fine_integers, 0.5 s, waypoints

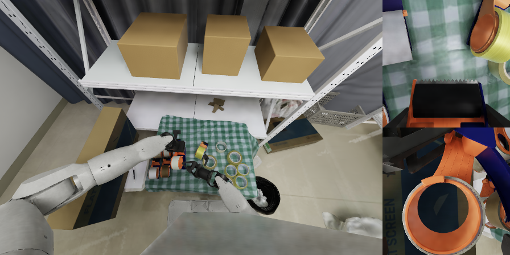R 354 93 233, 45 86 -24, -4 -25 -97, 89. L 467 138 209, 13 -26 -96, -11 -96 25, 57. Base. Camera 161 60 1007, 51 1 -86, 0 -100 -1
35424,9301,23318,-17959,3658,-3981,8875,46726,13822,20864,28718,-1277,2149,5653,0,0,0

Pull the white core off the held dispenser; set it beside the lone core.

37353,13313,22324,-17965,3752,-4047,8875,46725,13822,20864,28718,-1278,2148,4006,-1,6,1
